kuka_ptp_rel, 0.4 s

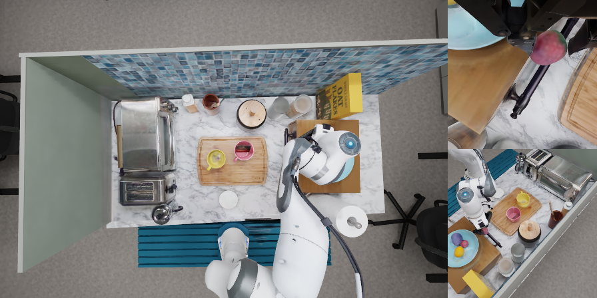R joints -17 18 -16 -106 5 121 -64, 520 -330 186, -3 0 -100, -50 87 1, 51. Camera 509 24 1061, 4 2 -100, -3 -100 -2

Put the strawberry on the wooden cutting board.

PTP_REL {A1 4.69, A2 -5.24, A3 3.86, A4 -16.04, A5 -1.83, A6 11.19, A7 9.20}
GRIP(10.6)
